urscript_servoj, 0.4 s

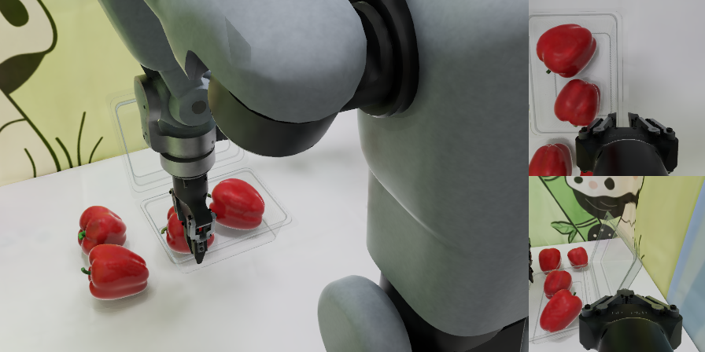R joints 20 56 -95 83 77 8 -22, 534 38 153, 20 83 -52, 97 -24 0, 0. L joints -52 -70 139 -121 -83 21 2, 298 210 65, 0 0 -100, -100 -4 0, 21. Camera -358 402 761, 71 -33 -63, -42 -91 0
servoj([0.3555, 0.9850, -1.6551, 1.4485, 1.3416, 0.1368, -0.3915]) # right
rq_move(255) # right
servoj([-0.9147, -1.2256, 2.4302, -2.1148, -1.4494, 0.3586, 0.0329]) # left
rq_move(203) # left

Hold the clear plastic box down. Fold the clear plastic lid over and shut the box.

servoj([0.4526, 0.9246, -1.6899, 1.6456, 1.3083, 0.0367, -0.3342]) # right
servoj([-0.9153, -1.2224, 2.4315, -2.1137, -1.4447, 0.3521, 0.0389]) # left
rq_move(158) # left
